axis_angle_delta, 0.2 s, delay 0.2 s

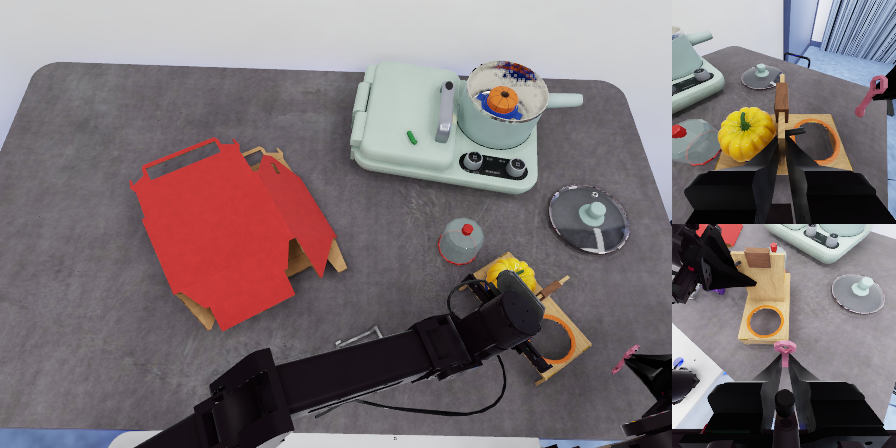R 159 -472 116, 56 37 -74, 56 -83 0, 9. L 249 -331 105, 44 -73 -52, -85 -52 2, 5. Camera 0 2 850, 48 -4 -88, -2 -100 3

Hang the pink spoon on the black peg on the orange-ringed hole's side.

right position: 0.3 0.1 0.3; rotation: 0.29 -0.88 -0.37 1.1; gripper: 0.0
left position: 0.5 -0.1 -0.8; rotation: -0.39 -0.53 0.75 2.0; gripper: 0.0
